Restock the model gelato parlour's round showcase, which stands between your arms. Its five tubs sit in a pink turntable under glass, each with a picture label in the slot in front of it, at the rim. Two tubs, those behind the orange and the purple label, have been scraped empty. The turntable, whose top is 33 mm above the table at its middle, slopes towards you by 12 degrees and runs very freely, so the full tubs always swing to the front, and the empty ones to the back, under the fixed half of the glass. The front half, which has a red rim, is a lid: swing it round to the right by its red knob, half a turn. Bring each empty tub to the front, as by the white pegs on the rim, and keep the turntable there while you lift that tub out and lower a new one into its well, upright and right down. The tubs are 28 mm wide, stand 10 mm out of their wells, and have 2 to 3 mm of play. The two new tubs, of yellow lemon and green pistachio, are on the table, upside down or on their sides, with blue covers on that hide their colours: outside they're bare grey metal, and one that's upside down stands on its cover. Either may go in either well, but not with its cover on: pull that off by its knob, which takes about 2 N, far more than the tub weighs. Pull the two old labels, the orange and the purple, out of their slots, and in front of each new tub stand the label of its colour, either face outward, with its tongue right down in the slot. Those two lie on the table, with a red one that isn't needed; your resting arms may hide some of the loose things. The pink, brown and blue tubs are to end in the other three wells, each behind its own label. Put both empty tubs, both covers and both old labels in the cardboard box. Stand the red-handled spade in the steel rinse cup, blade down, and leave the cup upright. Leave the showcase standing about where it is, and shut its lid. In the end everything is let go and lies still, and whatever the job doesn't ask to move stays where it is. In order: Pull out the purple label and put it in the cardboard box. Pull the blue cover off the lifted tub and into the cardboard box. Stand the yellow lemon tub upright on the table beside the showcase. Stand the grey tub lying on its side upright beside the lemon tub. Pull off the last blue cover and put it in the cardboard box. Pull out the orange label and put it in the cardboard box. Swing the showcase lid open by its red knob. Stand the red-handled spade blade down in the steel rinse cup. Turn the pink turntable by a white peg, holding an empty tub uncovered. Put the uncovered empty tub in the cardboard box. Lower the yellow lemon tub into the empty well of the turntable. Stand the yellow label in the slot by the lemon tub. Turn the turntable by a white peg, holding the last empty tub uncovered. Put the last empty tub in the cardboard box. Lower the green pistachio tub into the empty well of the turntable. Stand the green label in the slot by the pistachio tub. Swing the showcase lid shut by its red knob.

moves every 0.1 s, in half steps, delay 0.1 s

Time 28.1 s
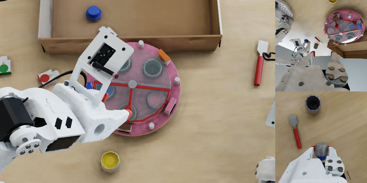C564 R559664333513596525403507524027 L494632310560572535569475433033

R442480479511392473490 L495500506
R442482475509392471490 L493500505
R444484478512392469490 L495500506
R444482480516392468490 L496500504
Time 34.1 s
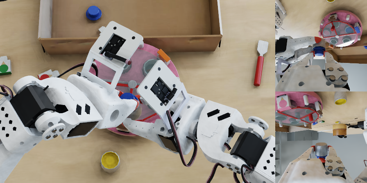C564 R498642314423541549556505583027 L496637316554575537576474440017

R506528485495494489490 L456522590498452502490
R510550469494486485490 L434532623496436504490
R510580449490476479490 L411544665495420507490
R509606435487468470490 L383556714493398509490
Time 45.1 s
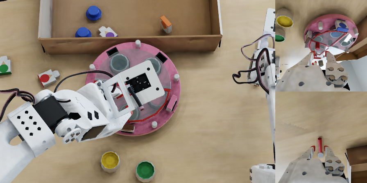C564 R548666337509594533596500471020 L497656322550577540542519411021

L493528509498492502500
L496520504
L493506507498494500479
L489502511496490502479
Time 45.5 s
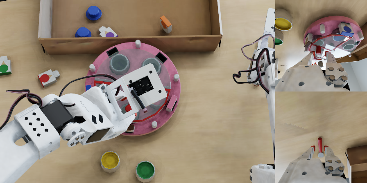C564 R548666337510594533596501471020 L496659323549577540543519411010

L493500509496492502489
L495502506496494502492
L514504500498504502492
L534502498500512504492
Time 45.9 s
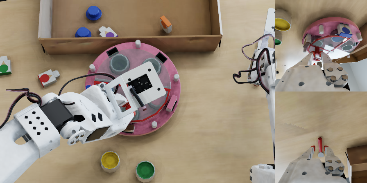C564 R548666337510594533596501471020 L498659323550578539541518411009

L540500507500510504492
L537498514500506502492
L525498529498496500492
L516496540496486500492
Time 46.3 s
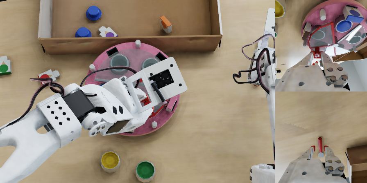C564 R548666337510594533596501471020 L505658326551577538539519410009

L510496539496486500492
L504496539496486502492
L495496540496484502492
L491494539496482500492
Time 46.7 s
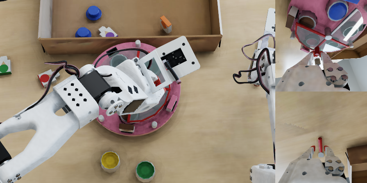C564 R548666337510594533596501470020 L507657333549577541545518412009

L482496538496480500492
L476496537496480500492
L466494532496478500492
L461492528496476498492
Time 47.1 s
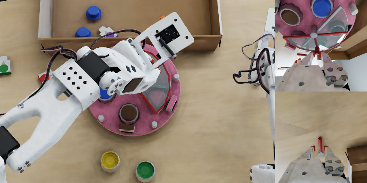C564 R548666337510594533596501470020 L504655340544577545554517418009

L461492522498478496491
L460494520500480496492
L473498511500486498491
L487498507500492498491
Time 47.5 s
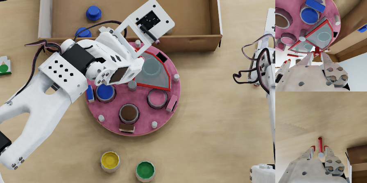C564 R548666337510594533596501470020 L498655342541578548562515423009

L491498507
L493498505
L493500505
L493498505
L493500505
L491500505
L493500505
L493498505
L491498507
L493498505
L493498505
R502508520 L500500498500498500514
R501516540 L507500493498502498506
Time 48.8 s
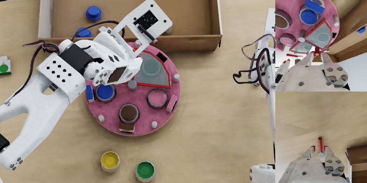C564 R548667337510594532596500470020 L498655342541578548562515423010

R502526534498500500500 L501482488498500500505
R502532518 L492464483
R501524510 L455472475494486497500
R501516506 L423492469493474495500
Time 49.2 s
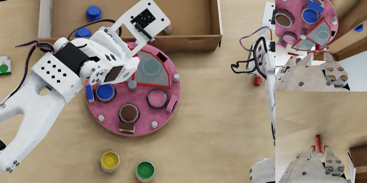C564 R549671343510594533595501470020 L495650339541577549563514424016

R491510505498496500481 L399510446486466496500
R481504506500494502481 L385514433484458498500
R485502504500496502489 L389512431486456496500
R492502503500496500492 L397514436486454496500
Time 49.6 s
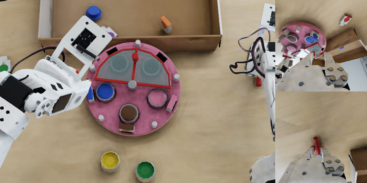C564 R548672343509594532595501470009 L473652327530581551581506442016

R502480500500504500492 L425508455492462497500
R510458499500512502492 L451506470494470497500
R517438506513546514492 L476504485496482498500
R520428514525576525492 L491502495498492500500
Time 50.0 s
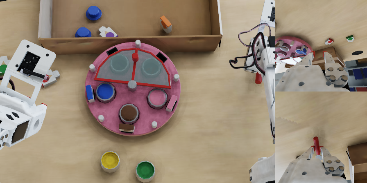C564 R549666343510594533590506456009 L462653320521582553591503459016

R522426517531586530492 L496500498
R524426517532586534492 L496500498
R526438521536586536492 L496500498
R525446525542584539492 L496500498
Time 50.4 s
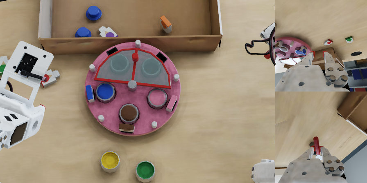C564 R554651347514587548531542415009 L462653320521582552591503459016

R526464521539582543492 L496500498
R528476519539580547492 L496500498
R528488519539578549492 L496500498
R526494519540576553492 L496500498
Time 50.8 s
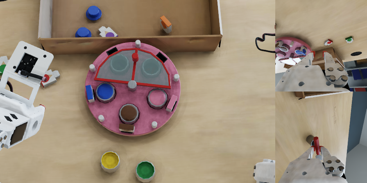C564 R559646351518577561471563428009 L462653320521582552591503459016

R526502517540574555492 L496500498
R528506517540572557492 L496500498
R528504517544568559492 L496500498
R526502517543566561492 L496502498
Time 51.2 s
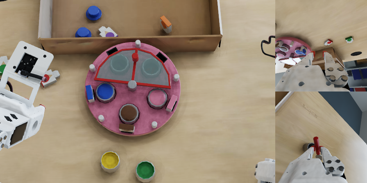C564 R565646355524565572417553480009 L462653320521582552591503459016

R528502517545564564492 L496502498
R528502519547560566492 L496500498
R523508513536546554492 L496500498
R517508510529534542492 L496500498
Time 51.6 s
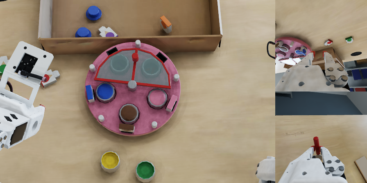C564 R570645359530551581406504533009 L462653320521582553591503459016

R509508505516518522492 L496500498
R504506502502504504492 L496502498
R502502502 L496500498
R502504502 L496500498
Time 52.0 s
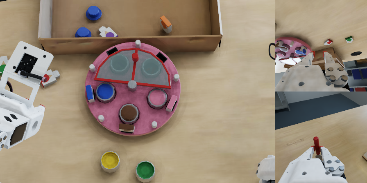C564 R571646359531550581407497537009 L462653320521582553591503459016

L496500498
R502504500 L496500498
L496500500
L496500498
L496500498
L496500500
L496500498
L496500498
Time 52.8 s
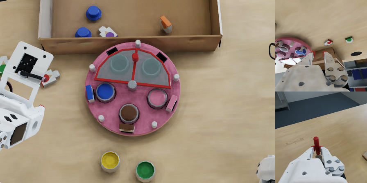C564 R571647359531550581407497537009 L462653320521582553591503459016

L496500498
L496500498
R492520499500496500492 L496500498
R482536498500492500492 L496500498
R483550494498494502492 L496500498
R489550493 L496502498
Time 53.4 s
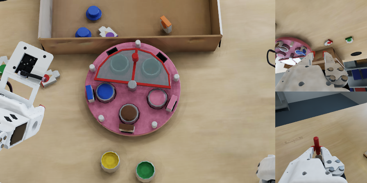C564 R571653359530548582407496536009 L462653320521582552591503459016

R493542493 L496502498
R493526495 L496500500
R492512499500496500514
R488506501498494500514 L496500498
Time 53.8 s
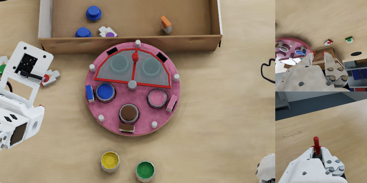C564 R571657358530549582407497536010 L462653320521582552591503459016

R484490482498496500512 L496500498
R480478462 L496500500
R474470461496494498500 L496500498
R470474466493488493500 L496500498
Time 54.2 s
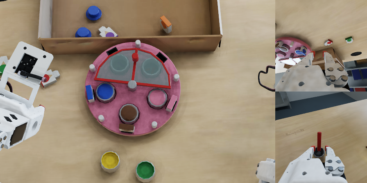C564 R567653352528551582406497534022 L462653320521582552591503459016

R463474476493482493500
R458478483491480493500 L496500500
R427488473481462488500
R398496462474442483500
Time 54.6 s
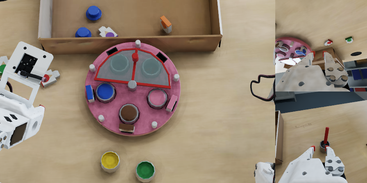C564 R557651347517558580402504519022 L462653320521582552591503459016

R386496455472430479500
R381498450470422478500 L496500498
R379498450472416477500 L496502498
R381504448473412475500
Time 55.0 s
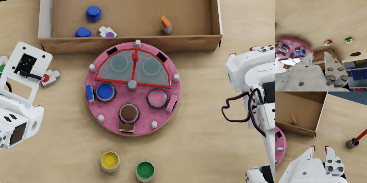C564 R532651338486574566409517462022 L462654320521583552591503459016

R383506448477410473500
R383508448479410471500
R385518449483412472500
R387526449485418472500
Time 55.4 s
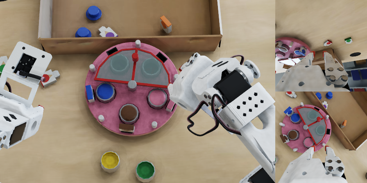C564 R508653328467586539455522414022 L462654320521583552591503460016

R397532452489428475500
R406534457493438477500
R433530468494456481500
R454524477495470487500
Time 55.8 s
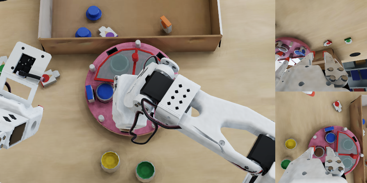C564 R488660319470594518500519402022 L462654320521583552592503460016

R480526498498490496500
R499532512500502500500
R503524510
R504518504
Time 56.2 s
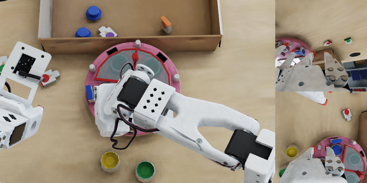C564 R486664320471594517502519402022 L462654320520583552592503460016

R504506504500502498479
R505502509498504496479
R503500506498502498488
R500502500500498498494
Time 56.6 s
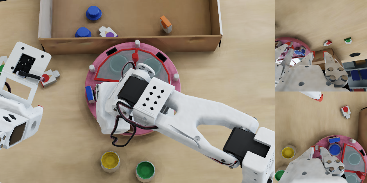C564 R486665321471594518501519402008 L462654320520583552592503460016

R512500485499506508494
R520498470500512518494
R535502476500518518494
R545502491502522518494
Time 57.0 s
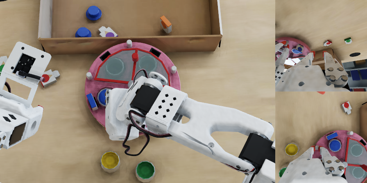C564 R491666318466592521492519402008 L462654320521583552592503460016

R543502495501518510494
R535500494500512504494
R542500499498514500494 L528498501504522502522
R552500500498518498494 L556496504507544505522
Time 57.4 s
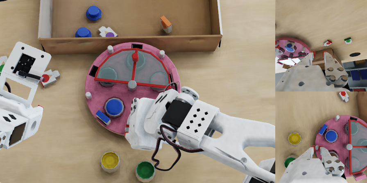C564 R500666317464590525481519404008 L464654319523583551589503454028

R551498508498524500494 L588502506511564505516
R551498514498530500494 L608508506515574506500
R546496521498534502494 L604520504515566506500
R543494525498536502494 L596524503516556504500
